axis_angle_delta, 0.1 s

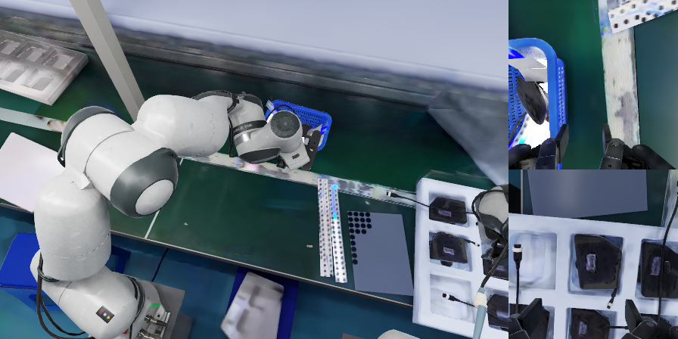R 374 -552 202, 1 0 -100, 100 6 1, 89. L 578 20 118, 36 -3 -93, -93 10 -37, 42. Camera -25 -12 1076, 47 12 -88, 24 -97 0

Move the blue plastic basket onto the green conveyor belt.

right position: 0.0 0.0 0.0
left position: -2.9 1.0 1.3; rotation: -0.34 -0.84 0.43 0.3; gripper: 4.2
